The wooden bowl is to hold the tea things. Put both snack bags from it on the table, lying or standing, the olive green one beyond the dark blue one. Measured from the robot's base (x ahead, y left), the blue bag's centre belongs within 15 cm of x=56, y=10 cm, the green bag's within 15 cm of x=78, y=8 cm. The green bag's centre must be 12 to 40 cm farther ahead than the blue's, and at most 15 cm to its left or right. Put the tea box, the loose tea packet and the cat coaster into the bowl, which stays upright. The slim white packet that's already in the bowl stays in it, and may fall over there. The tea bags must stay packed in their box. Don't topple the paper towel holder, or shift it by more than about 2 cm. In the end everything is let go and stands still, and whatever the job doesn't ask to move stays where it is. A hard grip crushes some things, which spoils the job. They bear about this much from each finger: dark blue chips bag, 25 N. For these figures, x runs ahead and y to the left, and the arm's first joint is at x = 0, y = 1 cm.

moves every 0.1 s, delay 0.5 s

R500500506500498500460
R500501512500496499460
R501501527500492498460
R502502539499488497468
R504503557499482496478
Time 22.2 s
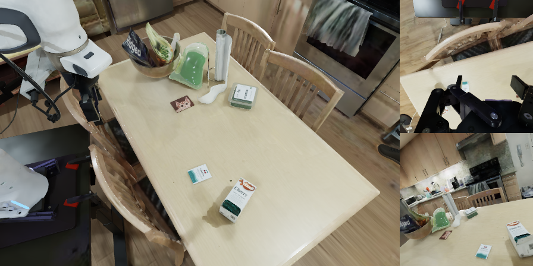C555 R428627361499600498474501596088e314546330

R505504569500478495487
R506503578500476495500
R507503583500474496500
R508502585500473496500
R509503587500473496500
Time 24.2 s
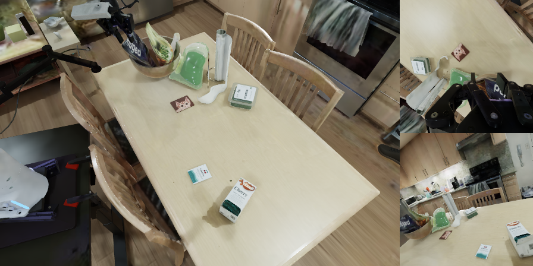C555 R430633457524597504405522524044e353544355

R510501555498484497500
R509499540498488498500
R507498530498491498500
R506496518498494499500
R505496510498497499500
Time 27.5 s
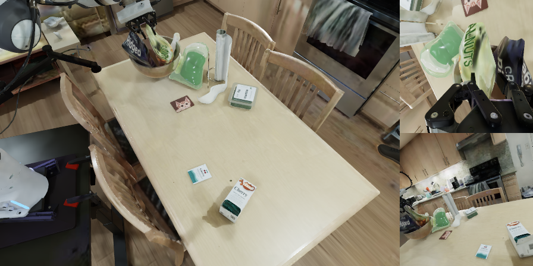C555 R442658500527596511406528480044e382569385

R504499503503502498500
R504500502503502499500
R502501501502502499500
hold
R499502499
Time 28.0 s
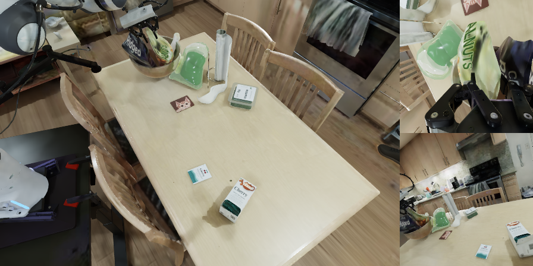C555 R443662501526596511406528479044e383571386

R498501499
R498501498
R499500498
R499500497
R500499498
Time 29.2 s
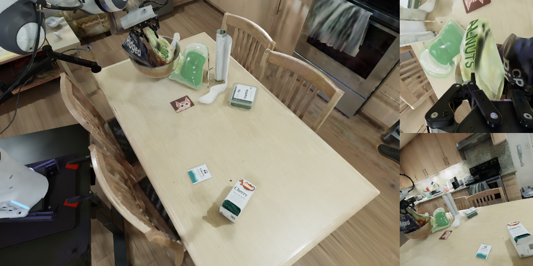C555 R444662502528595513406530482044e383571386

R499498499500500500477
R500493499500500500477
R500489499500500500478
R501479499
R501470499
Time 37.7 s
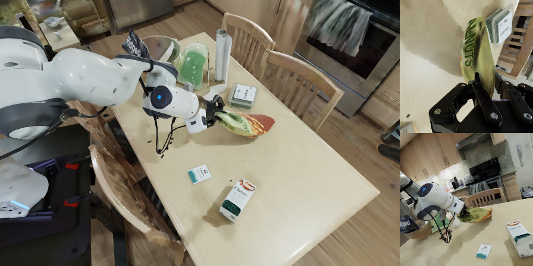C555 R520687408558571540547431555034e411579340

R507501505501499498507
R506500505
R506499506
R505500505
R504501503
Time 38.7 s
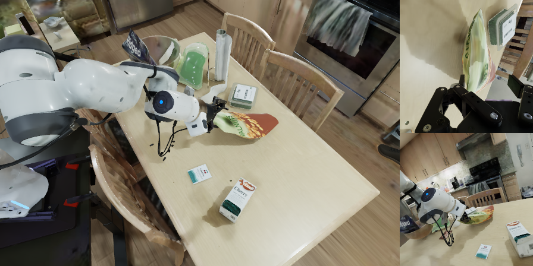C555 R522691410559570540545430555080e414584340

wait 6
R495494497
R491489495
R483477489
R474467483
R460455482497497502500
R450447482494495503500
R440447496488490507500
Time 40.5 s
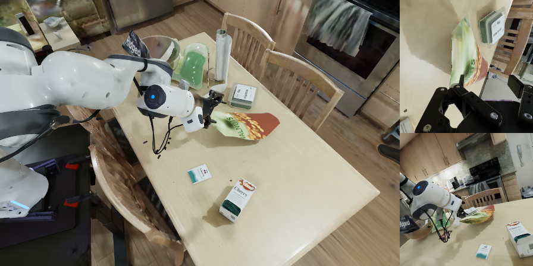C555 R517679408559569542542429557080e407574336

R442460525480477506462
R446467525480474505462
R449470529482470502465
R453471534484466500474
R457472537486461498483
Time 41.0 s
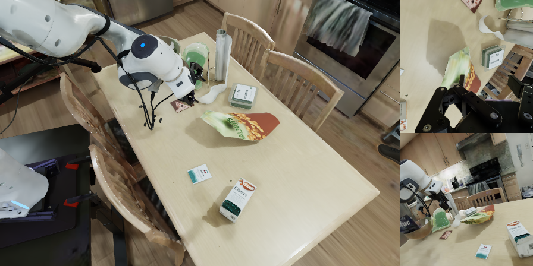C555 R496662421540584537529450582080e384554353

R458474539487458497493
R459475541487456496500
R460476541488455496500
R460476542488455496500
R461475542488455496500
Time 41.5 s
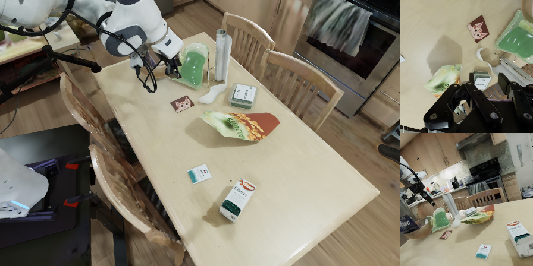C555 R477650435525592529494472596045e371548354

R462476543489455495500
R463478546489454495500
R464484549490454496500
R465489552490455496500
R466495555491455497500
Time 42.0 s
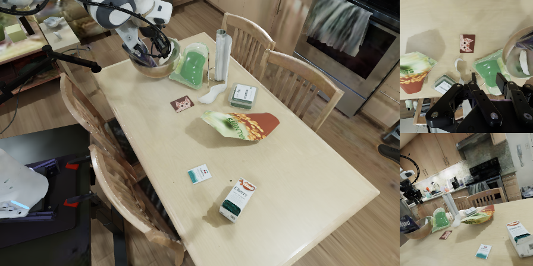C555 R461642451515595526440488579042e368547357

R467499557492456497500
R468504559494457498500
R470507560495458498500
R473509557495462499500
R476510554496466499500
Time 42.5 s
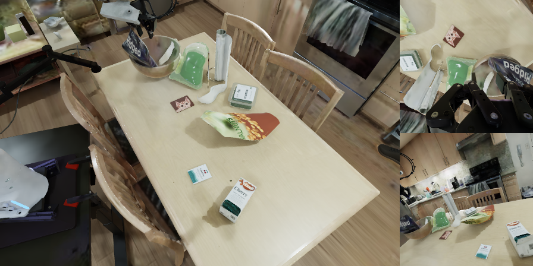C555 R444635468509598520405502533042e368549361

R482509546497472500500
R485508539497477500500
R491506529498483500500
R494503522498488500500
R497501514499493501500
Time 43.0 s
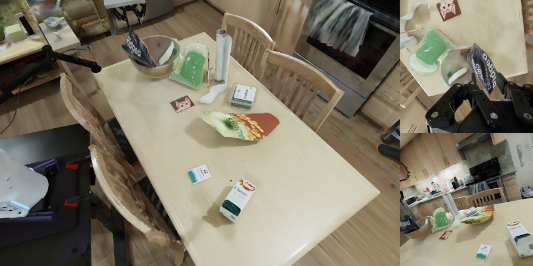C555 R431636488504599516403507479042e374555371

R498499509499496501500
R499498505
R499498503
R498498502
R498499502
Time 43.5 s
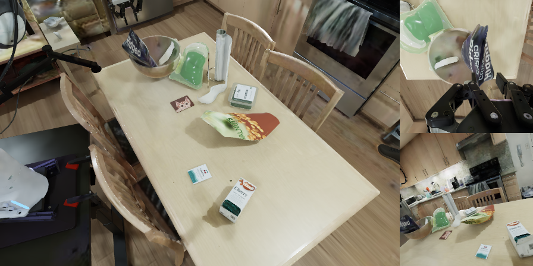C555 R425640499501599515411507455042e378562379

R498499503
R499500502
hold
hold
hold
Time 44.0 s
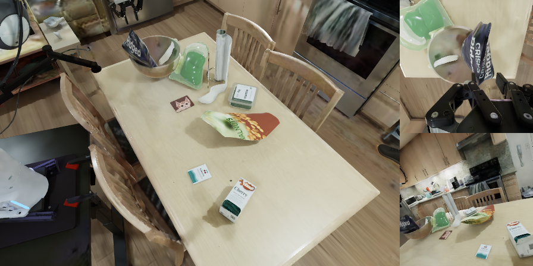C555 R425639501500599515412507452042e379564380

hold
hold
hold
R501506500
R501512501
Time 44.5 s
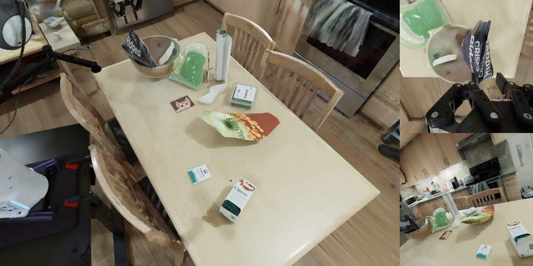C555 R425639502499599514413506452042e379565382

R501525504500500498500
R501536507
R501542509502501498500
R500544508503501498500
R500541506503502499500
R499538504502502499500
R498529501502502499500
R497522500502503499500
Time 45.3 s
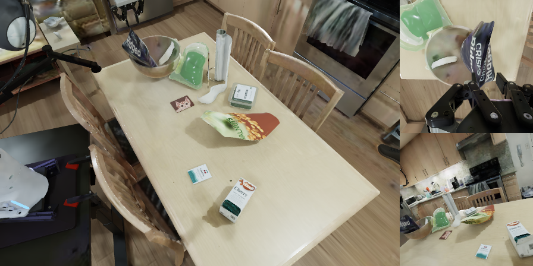C555 R425645502500599513413506451042e380567383

R497512499502503499500
R498506498502503498500
R498502498502503498500
R498501498501503499500
R498501498501503499500
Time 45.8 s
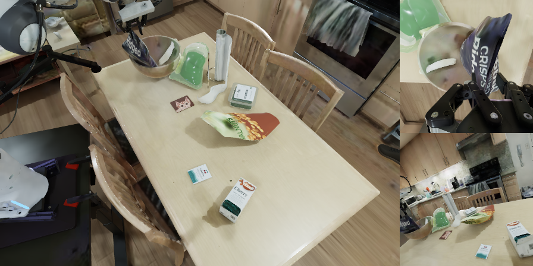C555 R426660504500599514414507450042e383571386

R498500498501503499500
R498500498
R499500497
R499498496
R500497497
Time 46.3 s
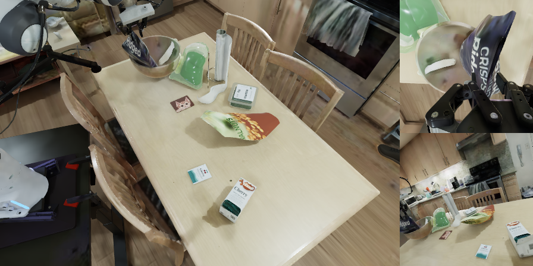C555 R425662505500599514413507450042e383571386

R500497498
hold
hold
hold
hold
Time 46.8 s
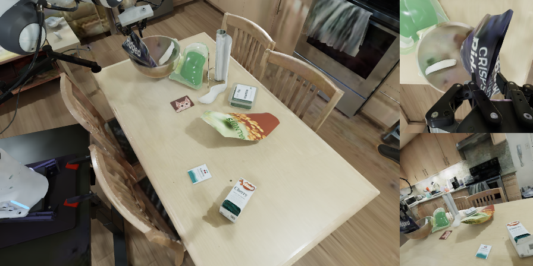C555 R425662504501599515412508453042e382570386

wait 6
R500501501500500500476
R500501501500500500476
R500501501500500500479
R500501501500500500489
hold
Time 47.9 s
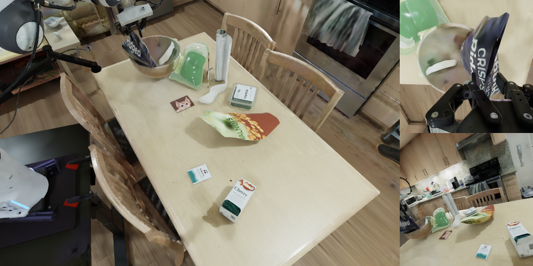C555 R425662504502599515412508453042e382570385

hold
hold
hold
R500497501
R500492501
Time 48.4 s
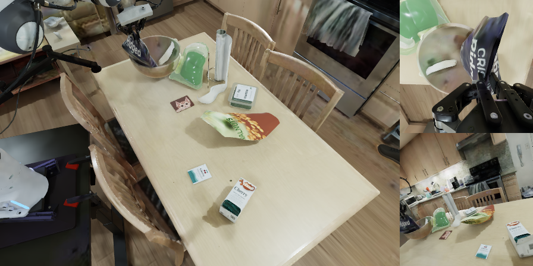C555 R425662504502599515412508453018e382570385

R500484501
R500475501
R500462501
R499451499
R497439498
R496433498
R494431498
R494432498
R493441499500498503500
R494449499500498503500
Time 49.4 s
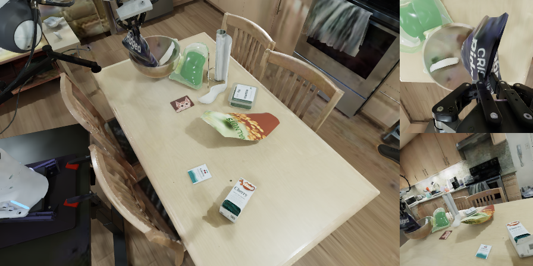C555 R426656505503599515412509453018e381569385

R494462499500498503500
R494471500501497504500
R494480499501497504500
R494486499500497504500
R494489499500497503500
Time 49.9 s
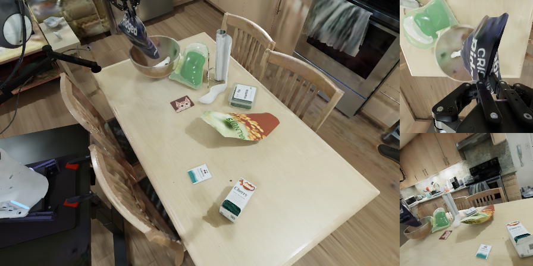C555 R427633504505599514412511454018e378565383

R494491499500497503500
R494491500500497503500
R494491500500497503500
R495492500501498503500
R497495501
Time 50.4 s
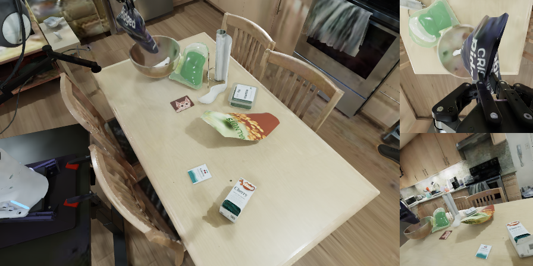C555 R427627504504599515412511454018e377565383

R499498500
hold
hold
hold
hold
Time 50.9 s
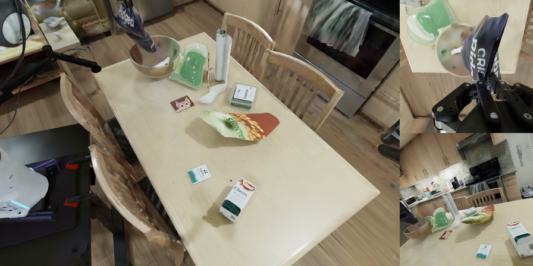C555 R425625504502599515412509453018e377565383

hold
hold
hold
hold
hold
hold
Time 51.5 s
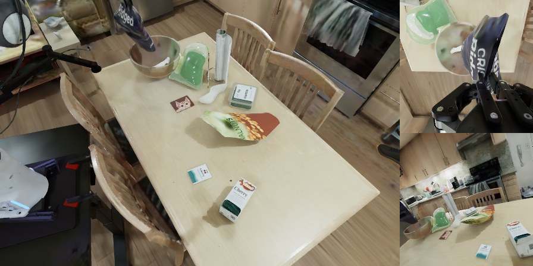C555 R425624504501599515412508452018e377565383

hold
R500500495500502499500
R500500491500503499500
R501501482500507499500
R502500473501511499500
R503499461501516499500
R503498451501519498500
R503499439501524498500
R503500430501527497500
R505505420500533495500
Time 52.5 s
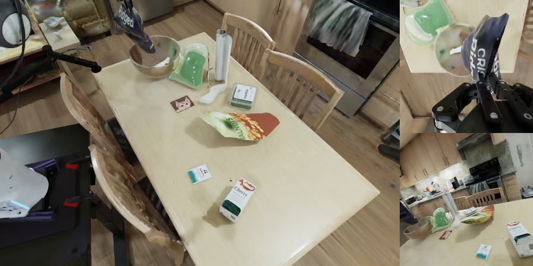C555 R425625503500599515412507453018e378565383

R507509414500537493500
R508516413499540491500
R509521415498542489500
R510528422497544487500
R513532429495544484500
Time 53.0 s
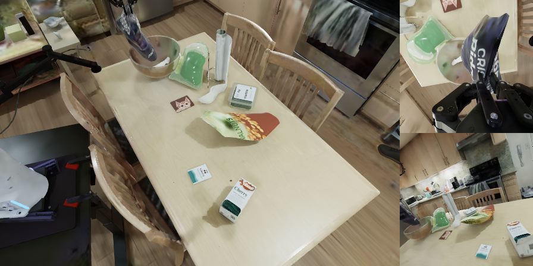C555 R428625488502599516403506476018e372554371

R515537440494544482500
R516540448493543481500
R518541455493542480500
R518542461492542480500
R517543464491542481500
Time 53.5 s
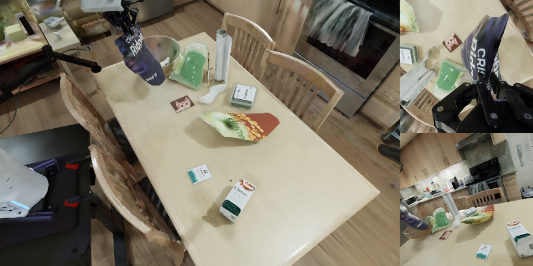C555 R431633462516599507404514523018e359545358

R518544466491542481500
R520543468491541481500
R523542470490540481500
R523538475490537481500
R523536479490535482500
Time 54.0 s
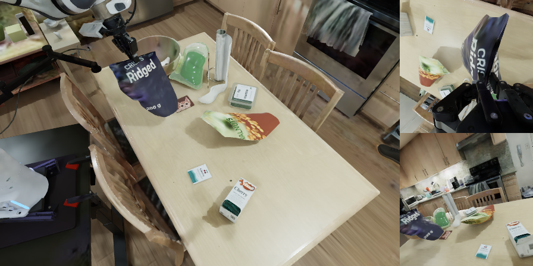C555 R436650443533593482434536565018e359546358

R521534487489529484500
R519532494488523485500
R517531502486517487500
R515531507485513488500
R514532512484509489500
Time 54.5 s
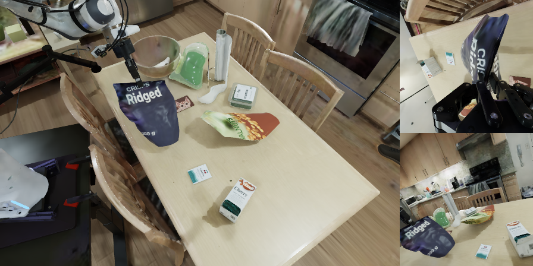C555 R440667429532582453480554582018e371553368

R514532515484507490500
R514532517484506491500
R514532518484505491500
R514531517485504491500
R514529515487504492500
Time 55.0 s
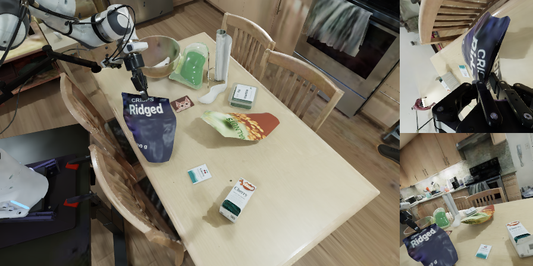C555 R443681425526571435507566575018e381566381

R513523513490503492500
R512517511492502493500
R512509509495501493500
R511504508497500494500
R511502506498499494540
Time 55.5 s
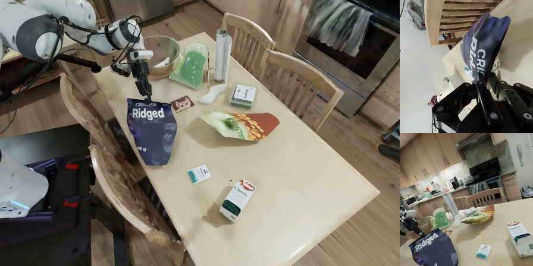C555 R443692429524558422513577562018e385583394

R510503505499499495540
R509504504499498495540
R509504504499498495540
R509502504499498495540
R509501504499498494540
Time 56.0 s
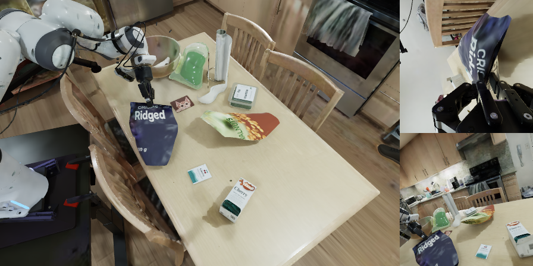C555 R444699431522551417517582554020e386596401

R509500504499498494532
R509499504499498494523
R509499504499498494515
R509499504499498494506
R507500503499498495500
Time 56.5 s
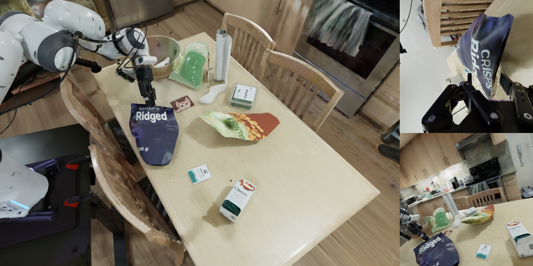C555 R444700431522551417517582554060e386598401

R504501502499499497500
R502501501
hold
hold
hold
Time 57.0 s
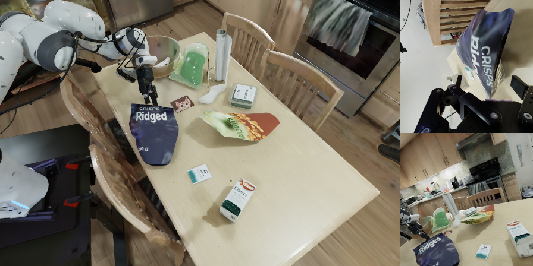C555 R446700432524550416519582554088e386598402

hold
hold
hold
R498495505
R496491510
